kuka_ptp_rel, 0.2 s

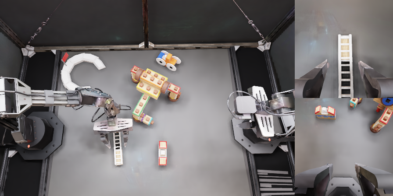R joints 5 -50 39 -4 76 4, 0 -293 242, 0 44 -90, 100 2 1, 40. L joints 14 12 32 -41 59 -57, -56 127 55, -58 -7 -81, -8 100 -2, 55. Camera -146 0 925, 31 0 -95, -3 -100 -1

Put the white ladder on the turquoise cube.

R: PTP_REL {A1 0.12, A2 -0.13, A3 0.16, A4 0.10, A5 -0.03, A6 -0.27}
R: GRIP(39.8)
L: PTP_REL {A1 -0.22, A2 0.18, A3 0.20, A4 -0.27, A5 -0.41, A6 0.10}
L: GRIP(55.8)
